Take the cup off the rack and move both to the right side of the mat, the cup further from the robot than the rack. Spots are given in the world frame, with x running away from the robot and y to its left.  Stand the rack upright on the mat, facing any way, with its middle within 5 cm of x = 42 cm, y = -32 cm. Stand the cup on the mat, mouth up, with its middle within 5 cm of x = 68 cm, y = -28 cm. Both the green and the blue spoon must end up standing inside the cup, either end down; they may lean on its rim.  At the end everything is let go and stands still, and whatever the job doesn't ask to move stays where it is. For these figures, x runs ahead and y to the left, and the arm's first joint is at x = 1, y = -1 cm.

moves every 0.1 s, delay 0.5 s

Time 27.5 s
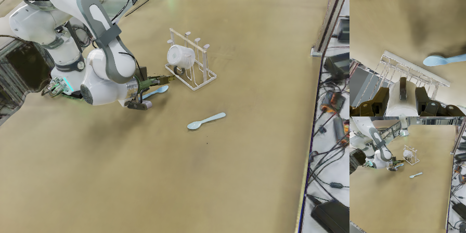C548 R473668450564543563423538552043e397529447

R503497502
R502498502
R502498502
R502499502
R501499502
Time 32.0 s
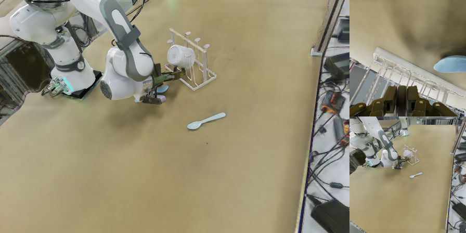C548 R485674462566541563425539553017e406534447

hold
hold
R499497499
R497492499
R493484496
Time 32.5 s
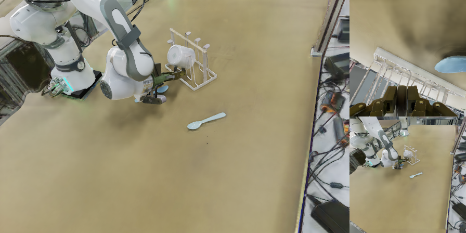C548 R485674462566541563425539553017e406534447

R490476493
R482465489
R474454487
R467444486
R462438487
R462435488500500499490
R463435489499500499490
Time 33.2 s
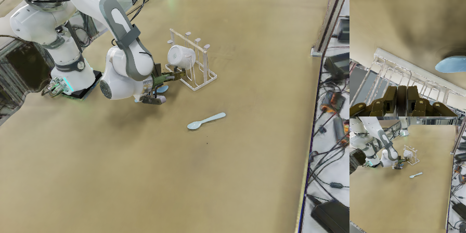C548 R485673460566542562425538554017e404533448

R469439487495501503490
R474443485490501507490
R482450480485502511490
R486454478482503513490
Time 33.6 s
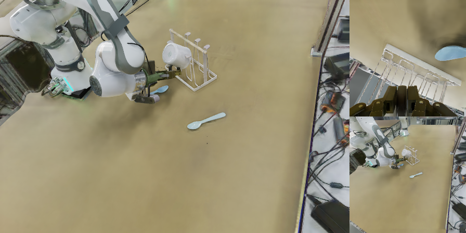C548 R479663453565545561424538553017e394527452

R490461476480503514490
R492468474479503515490
R493476471479503516490
R495480467479504516490
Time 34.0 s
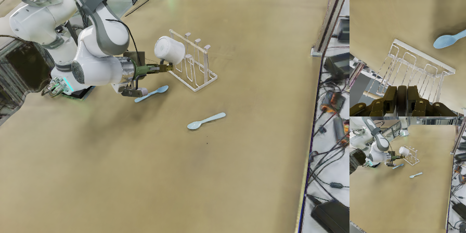C548 R474651444563554555423536552017e380520461

R498484463479504516490
R500486460479504516490
R500488457479504516490
R501490455479504516490
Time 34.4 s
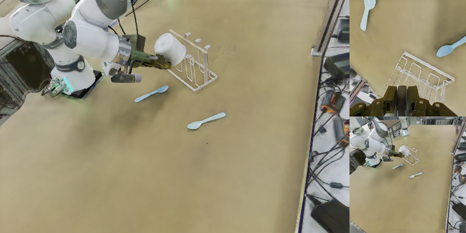C548 R473642434554575538419534548017e369518471

R501494453479504517490
R502498452479505518490
R504501450480505518490
R506503449480505518490
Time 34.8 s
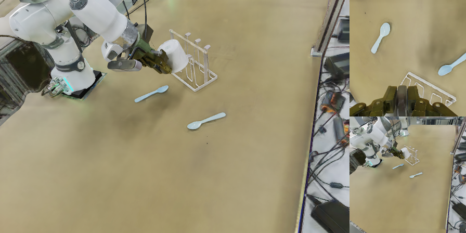C548 R475639423542589517416530546017e368517474

R506504447480505518490
R506505447480505518490
R504505447480505519490
R503504446479506520490
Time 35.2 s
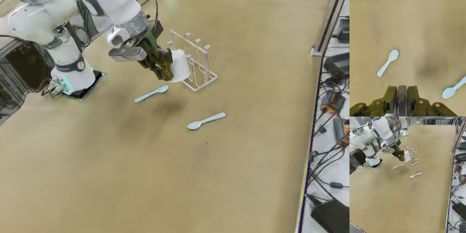C548 R476637411526597494414525544017e372518473

R503503444478506520490
R504502443478506520490
R506502443477506519490
R507501443477506519490
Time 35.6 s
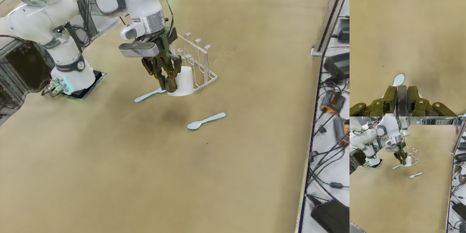C548 R479639398509596473412520544017e380520466

R507501442476506519490
R506501441476506520490
R505501440475506520490
R506500440475506520490
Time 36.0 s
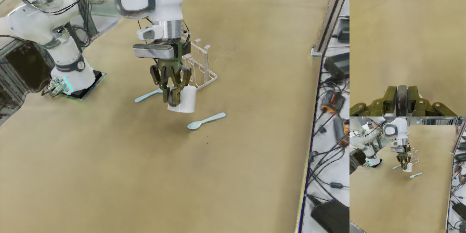C548 R480642385489588454412513545017e391524456

R506500440474506520490
R506499440474506520490
R506500442474507520490
R505500444474507519490
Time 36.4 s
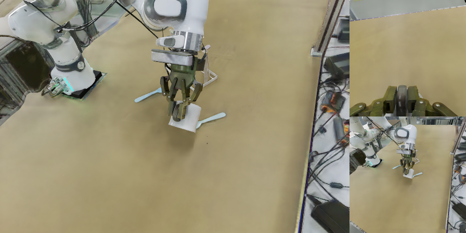C548 R483646373472573438412507548017e405534448

R503495456480505514490
R502497462483504512490
R500495467485504510490
R497488471487503509490
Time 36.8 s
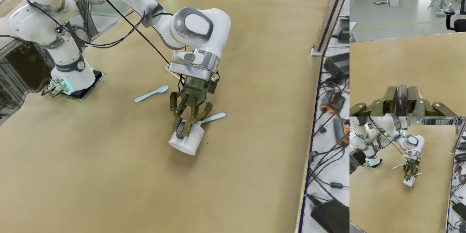C548 R486651360457552426414502551017e420548444

R496490476490503507490
R495490480492502506490
R494491483493502505490
R493493484494501504490
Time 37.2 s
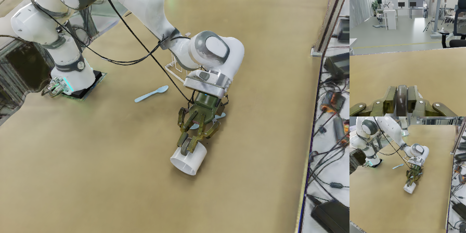C548 R488657352450536422416500554017e430564442

R492496485495501504490
R492499485496501504490
R491502485496501503490
R491504486496501503490
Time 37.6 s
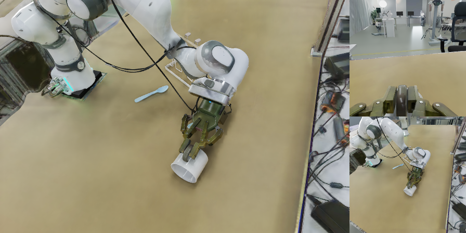C548 R489659350447531421417500556017e434571442

R491504486497501503490
R491504486497501503490
R491504486498501503490
R490504486498500502490
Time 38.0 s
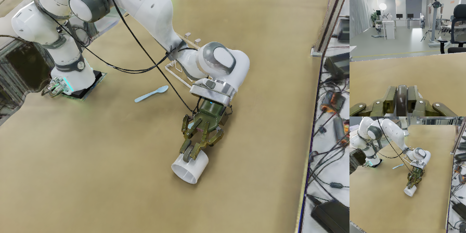C548 R489659349447529420417500556017e434572443

R490504486498500502490
R490504486498500502490
R490504486498500502490
R490504486498500502490
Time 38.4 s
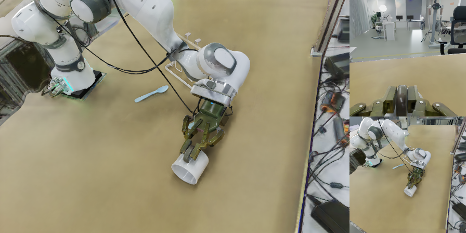C548 R489659349447528420417500556017e435573443

R490504486498500502514
R490504486498500502512
R490504486498500502512
R489502486498501502508
R491497487498501502500
R495493490
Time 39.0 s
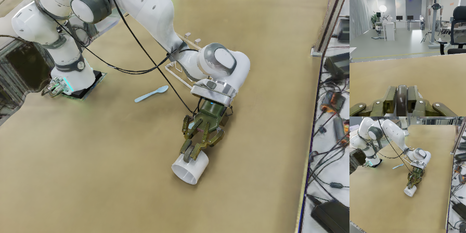C548 R489659349447528420417500556017e435574443

R499490494
R501490496
R501490496
R501491496
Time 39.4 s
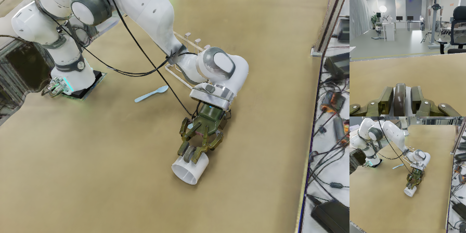C548 R487663347446527420417500556029e435575442

R501491496
R501491497503499498500
R502492499508499495500
R501491500514500492500
R498489503519501489500
R495490507523501487500
R493491510525500487500
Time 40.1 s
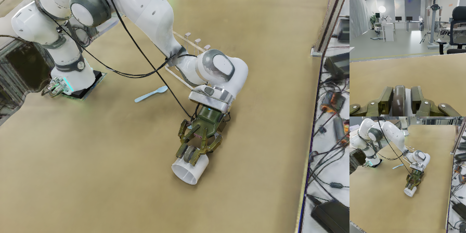C548 R487663347446527420417500556029e434574441

R491491513526500487500
R491491515526500488500
R491491515525499488500
R492491516525499488500
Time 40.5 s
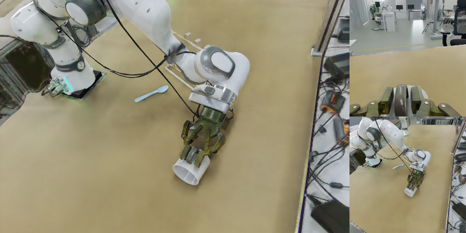C548 R491663345451543424417503556029e431570438

R492491516525499488500
R492490516524499488500
R493490516524498487500
R494490516524498487500
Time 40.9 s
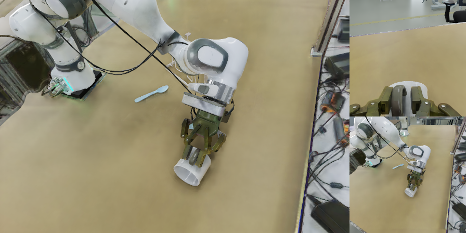C548 R492663346459567437418503557029e423561433

R494490517524498487500
R495490517523498487500
R496491516523497487500
R496491516523497486500
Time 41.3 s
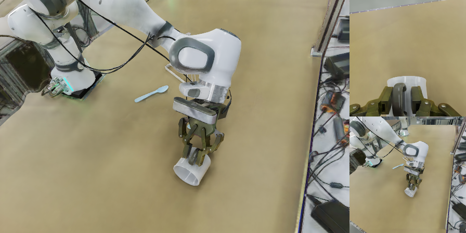C548 R492664347471584455418502557029e415556428

R496491515523497486500
R497492515523497486500
R499493514523497485500
R502496514523497485500
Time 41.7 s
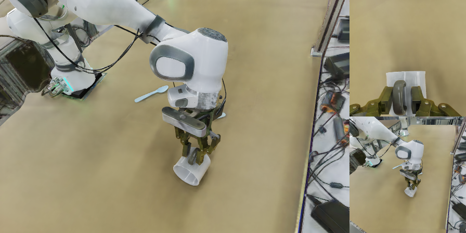C548 R493664349485596476419501558029e407553423

R504497512524497484500
R506497511524497484500
R508495510524497484500
R509494510524497483500
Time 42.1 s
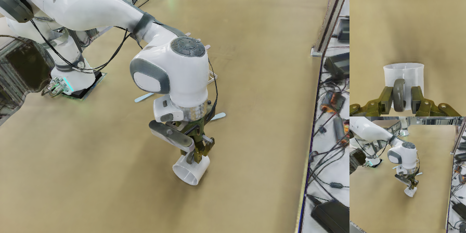C548 R492663351499600498419500558029e400554417

R510492509522497484500
R510491509520496485500
R509489508515496489500
R509489509510496492500
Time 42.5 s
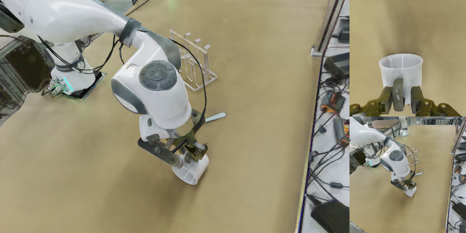C548 R491664353513597519419500558029e394557411

R508490509506496495500
R507489510504496496500
R505489511504496497500
R504489511503496497500
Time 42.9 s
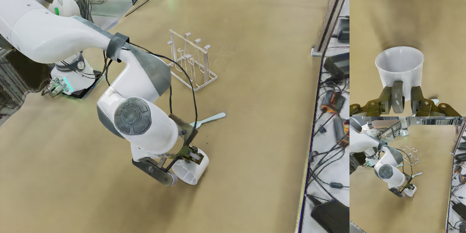C548 R491665353525590536419499559029e390564406

R504489510503496497500
R504489510503496497500
R504489510503496497500
R504489510503496497500
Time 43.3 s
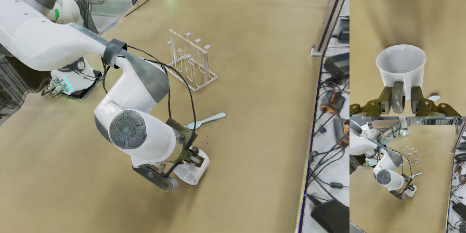C548 R492665353527589538419499559029e390567405

R504489510503496497500
R504490508503497497500
R502492504502498498500
R500494501
R499496500
R499497500
R499498500
R499498500
